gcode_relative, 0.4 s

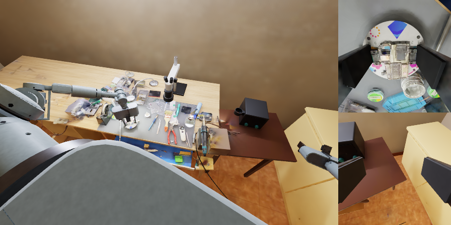R 653 -398 223, 80 1 -61, 2 -100 2, 88. L 372 593 35, 0 1 -100, -77 64 0, 68. Base. Head 32 52. Camera 18 34 911, 52 33 -79, 53 -85 0

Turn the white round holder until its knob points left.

T1 G91 G1 X-0.2 Y-0.4 Z0.1
T2 G91 G1 X-28.8 Y-23.9 Z0.9 A0.5 B-0.3 C26.4 S57.0
